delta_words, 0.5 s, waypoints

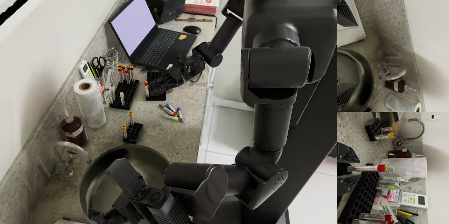R -79 887 933, -84 24 -49, -50 0 86, 23. L -172 691 336, -69 58 44, 55 1 84, 103. Camera 932, 0 74 67, 100 0 0

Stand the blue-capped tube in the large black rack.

R right 33 up 16 away 12 tipnear 3 cw 7 tipright 8 open 1
